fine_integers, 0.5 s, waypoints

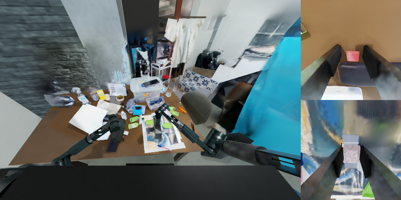R 419 -50 12, -1 0 -100, 100 8 0, 28. L 391 224 11, 1 0 -100, -100 10 -1, 39. Base. Camera 108 2 721, 71 0 -70, 0 -100 0
41870,-5024,1198,-21225,-23066,-4,2760,39099,22378,1121,-21086,23206,-94,3857,0,0,0

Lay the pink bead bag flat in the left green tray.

41611,-5264,1385,-21188,-23100,174,1929,39073,22428,1121,-21086,23206,-94,916,-26,-1,4
